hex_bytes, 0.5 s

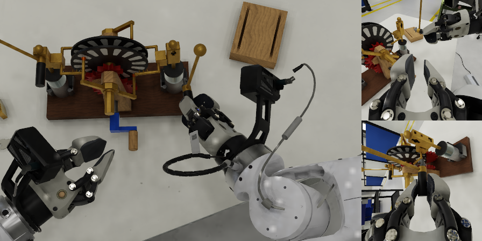R 13 750 274, -53 38 76, 59 81 1, 15. L -111 721 192, 74 13 66, 67 -7 -74, 16. Camera 925, 0 95 31, 100 0 0

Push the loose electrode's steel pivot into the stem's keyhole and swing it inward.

7F978593D72399C68CFFF6CA7204BD92B95285FDDB
